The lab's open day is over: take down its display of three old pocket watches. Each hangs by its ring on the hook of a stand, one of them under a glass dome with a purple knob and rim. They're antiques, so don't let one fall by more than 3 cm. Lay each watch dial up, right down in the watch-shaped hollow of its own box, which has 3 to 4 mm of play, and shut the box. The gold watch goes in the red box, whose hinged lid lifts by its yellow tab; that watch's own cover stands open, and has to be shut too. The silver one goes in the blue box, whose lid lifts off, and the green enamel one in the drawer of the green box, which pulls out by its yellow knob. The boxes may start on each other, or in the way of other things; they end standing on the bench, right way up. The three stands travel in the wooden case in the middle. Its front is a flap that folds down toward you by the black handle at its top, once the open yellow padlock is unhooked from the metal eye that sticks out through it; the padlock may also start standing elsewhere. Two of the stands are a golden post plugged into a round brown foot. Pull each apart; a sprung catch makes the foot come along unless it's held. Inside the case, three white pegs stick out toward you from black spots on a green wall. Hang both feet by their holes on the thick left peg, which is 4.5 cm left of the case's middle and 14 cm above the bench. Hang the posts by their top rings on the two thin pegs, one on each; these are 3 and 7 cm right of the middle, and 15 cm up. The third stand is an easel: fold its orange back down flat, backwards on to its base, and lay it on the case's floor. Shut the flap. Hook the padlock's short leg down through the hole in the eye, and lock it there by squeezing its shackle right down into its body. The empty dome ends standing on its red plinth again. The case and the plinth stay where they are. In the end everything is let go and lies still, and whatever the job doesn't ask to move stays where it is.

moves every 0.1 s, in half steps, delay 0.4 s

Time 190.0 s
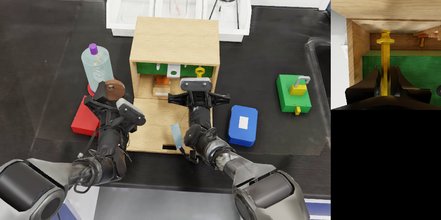C556 R529681405503521598400500503011 L470668387496505600438422502063

R501500516
R504502520
R506512522
R508516519
R510516519
R510514519
R509514517
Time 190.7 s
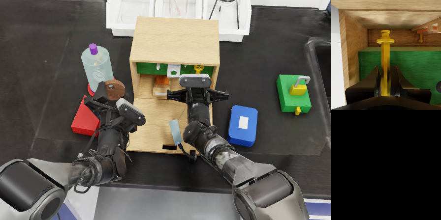C556 R528679407503520598400499503011 L470668387496505600438422502063

R507514512
R507514508
R506514506
R506512504
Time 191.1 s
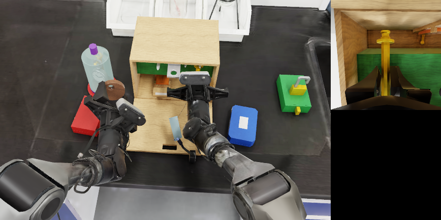C556 R528679410503520598400500503011 L470668387496505600438422502063

R506512504
R506514504
R506512502
R506510502
